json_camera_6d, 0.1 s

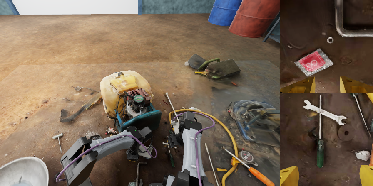R 213 288 717, -2 59 80, 99 -10 10, 58. L -35 367 738, -4 71 70, -12 70 -71, 22. Camera 1106, 1 -70 -72
{"right": {"position": [0.213, 0.288, 0.717], "rotation": [-0.138, -0.798, 0.586, 0.990, -0.096, 0.101], "gripper": 0.058}, "left": {"position": [-0.035, 0.367, 0.738], "rotation": [0.992, 0.110, -0.056, -0.117, 0.696, -0.708], "gripper": 0.022}}

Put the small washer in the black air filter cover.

{"right": {"position": [0.213, 0.288, 0.717], "rotation": [-0.138, -0.798, 0.586, 0.990, -0.097, 0.101], "gripper": 0.058}, "left": {"position": [-0.022, 0.375, 0.752], "rotation": [0.957, 0.216, -0.192, -0.289, 0.684, -0.670], "gripper": 0.023}}
